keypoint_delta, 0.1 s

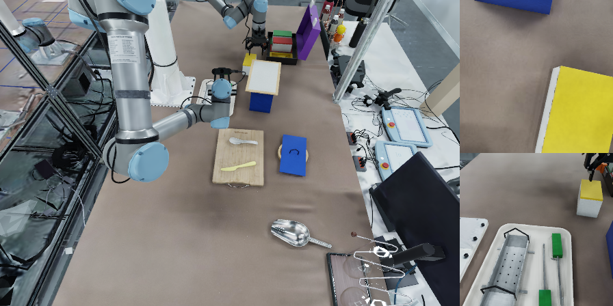R -33 818 928, -2 71 70, 100 1 2, 45. L 173 897 1392, 0 100 1, -100 0 -1, 79. Camera 994, 1 82 57, 100 -1 0

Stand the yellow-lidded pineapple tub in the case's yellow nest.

R500500500504500500495500499 L463499478497500521501500476
